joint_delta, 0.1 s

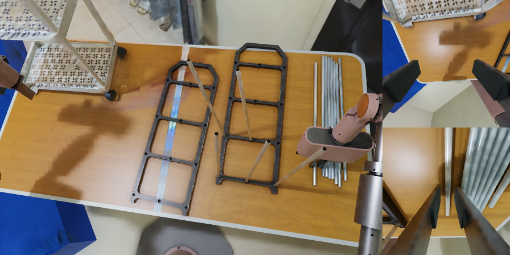R joints 129 -78 -95 -65 12 112 -3, 458 -391 22, -15 -1 -99, 4 -100 0, 20. L joints -120 -86 103 -112 -16 139 -21, 450 407 233, 0 0 -100, -1 -100 0, 78. Camera 241 -158 797, 31 17 -93, 20 -97 -10

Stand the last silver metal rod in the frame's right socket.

R498499497510499491497499
